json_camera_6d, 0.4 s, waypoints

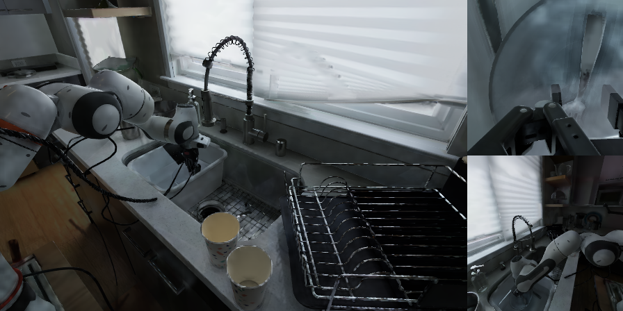R -191 94 1145, 0 85 52, -55 -43 71, 40. Camera 537, -3 -85 -53
{"arm": {"position": [-0.191, 0.094, 1.145], "rotation": [-0.833, 0.292, -0.470, -0.554, -0.433, 0.711], "gripper": 0.040}}

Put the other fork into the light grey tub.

{"arm": {"position": [-0.216, 0.023, 0.999], "rotation": [-0.832, 0.398, -0.386, -0.546, -0.463, 0.698], "gripper": 0.041}}
